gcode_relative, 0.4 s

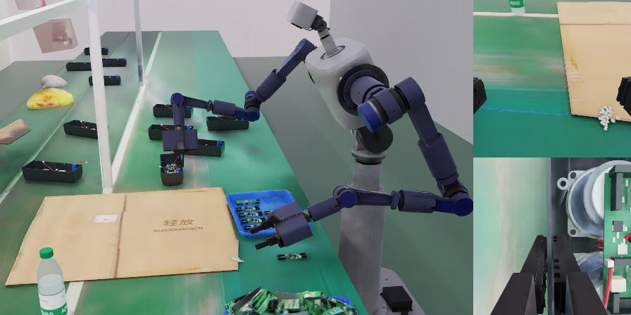R 576 -377 57, -2 34 -94, 100 4 -1, 4. L 365 434 129, 92 1 -38, 2 -100 2, 82. Camera 568 1775 870, -10 -93 -34, -99 11 0

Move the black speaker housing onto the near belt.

T1 G91 G1 X1.2 Y-0.6 Z-2.0 A0.4 B-0.6 C-0.1 S0.0
